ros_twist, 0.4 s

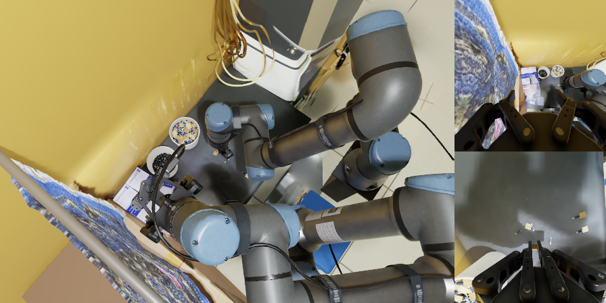R 445 18 33, 0 0 -100, -96 29 0, 14. L 377 288 470, 50 1 -87, 0 -100 -1, 88. Camera 194 294 1255, 18 -22 -96, -79 -62 0

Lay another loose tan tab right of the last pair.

right_twist: {linear: {x: -0.024, y: -0.014, z: 0.006}, angular: {x: 0.00, y: 0.00, z: 0.05}}
right_gripper: {position: 0.013}
left_twist: {linear: {x: 0.000, y: 0.000, z: 0.000}, angular: {x: 0.00, y: 0.00, z: 0.00}}
left_gripper: {position: 0.088}
